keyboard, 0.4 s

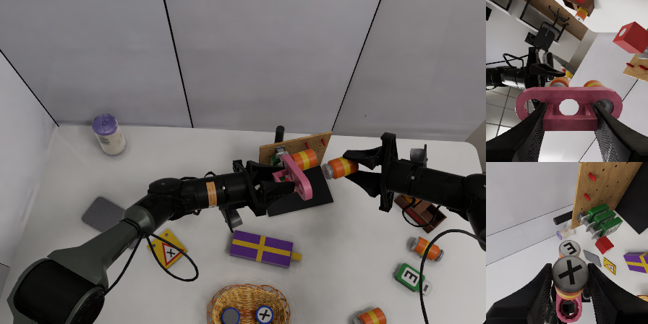R 206 676 347, -77 42 49, 17 87 -47, 38. L 72 687 318, 96 15 23, -27 49 82, 48. Camera 942, -1 89 46, 100 1 0

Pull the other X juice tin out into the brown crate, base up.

R> d26 f3 w6 i3 e4 l5 x38 L> x44
